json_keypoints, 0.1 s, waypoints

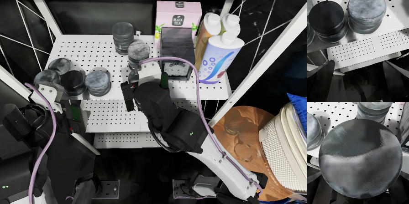R 278 10 441, 89 31 -33, 33 -94 -1, 82. L 209 221 433, 89 -24 -38, -26 -97 0, 86. Camera -32 -14 926, 48 -2 -88, -1 -100 2
{"right": {"points": [171.1, -27.0, 480.6, 261.2, 58.6, 441.2, 294.6, -37.6, 440.4]}, "left": {"points": [102.0, 249.1, 478.9, 195.7, 169.4, 433.3, 223.0, 271.6, 433.6]}}

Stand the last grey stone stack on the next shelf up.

{"right": {"points": [208.8, 3.6, 476.6, 299.4, 80.7, 429.9, 329.3, -1.9, 434.4]}, "left": {"points": [101.8, 248.6, 478.4, 195.4, 168.6, 432.6, 222.7, 272.0, 432.8]}}
